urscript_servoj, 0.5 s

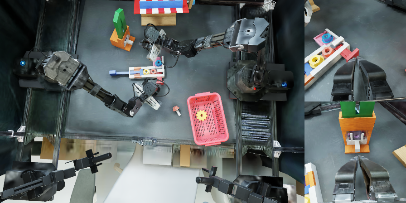R joints -15 24 28 12 -25 -8, 151 62 62, 29 84 -46, 94 -33 1, 0. L joints -27 35 9 -103 -63 50, -52 -36 42, 67 -57 -47, -64 -77 2, 0. Camera -311 -21 1048, 18 1 -98, 6 -100 0
servoj([-0.2538, 0.4191, 0.4869, 0.2013, -0.4437, -0.1382]) # right
rq_move(255) # right
servoj([-0.4781, 0.6187, 0.1650, -1.8034, -1.1014, 0.8787]) # left
rq_move(255) # left

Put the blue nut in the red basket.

servoj([-0.5175, 0.5720, 0.0968, -1.8863, -1.1697, 1.0074]) # left
